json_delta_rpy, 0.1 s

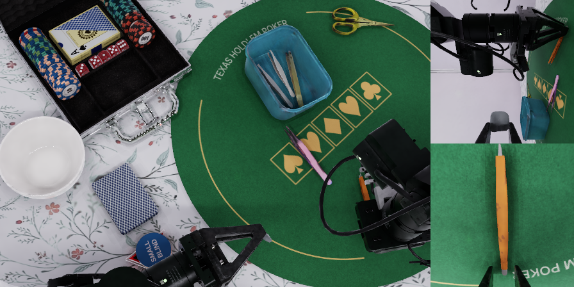R 184 -274 17, 0 1 -100, 17 -99 -1, 20. L 155 -80 137, 50 -87 0, 0 0 -100, 17. Camera -16 6 879, 36 -5 -93, -1 -100 5

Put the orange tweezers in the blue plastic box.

{"right": {"grip": 0.22}, "left": {"grip": 0.16}}
